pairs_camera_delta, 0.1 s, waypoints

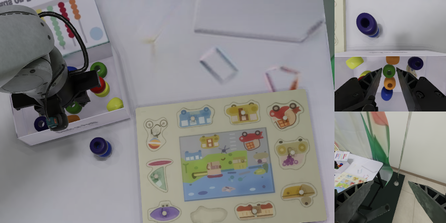R 472 -47 509, -21 -57 80, 93 -37 -1, 78. L -169 -14 902, 12 27 95, -96 27 4, 34. Camera 858, -12 -27 -95

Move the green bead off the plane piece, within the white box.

L: position x=+0 y=+0 z=-1 rotation rx=+0.2 ry=+0.1 rz=-0.1 grip=+3
